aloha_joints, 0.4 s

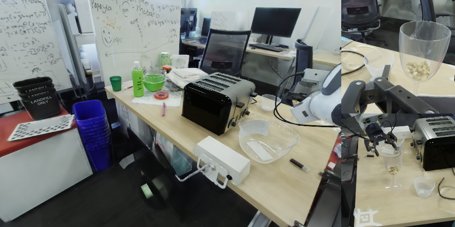R joints -36 8 11 -158 -136 117 -12, 384 -329 170, 40 -87 -29, -91 -42 -1, 88. Camera 263 514 468, 65 -54 -54, -63 -78 3
[-0.623, 0.143, 0.184, -2.761, -2.375, 2.047, -0.217, 1.00]

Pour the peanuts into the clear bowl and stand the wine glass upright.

[-0.637, 0.139, 0.185, -2.768, -2.391, 2.064, -0.221, 1.00]
